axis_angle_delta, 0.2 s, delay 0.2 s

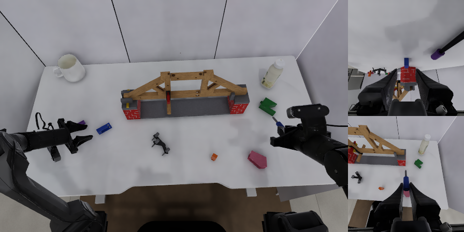R 236 -272 258, 62 10 -78, 14 -99 -1, 14. L 307 375 55, 43 -64 -64, 83 55 1, 44. Camera -5 23 834, 44 2 -90, 1 -100 -2

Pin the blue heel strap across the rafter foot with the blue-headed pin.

right rotation: -0.03 0.88 0.48 0.1; gripper: 0.0
left position: 0.8 -1.1 -1.3; rotation: -0.44 0.05 -0.90 0.6; gripper: 3.2
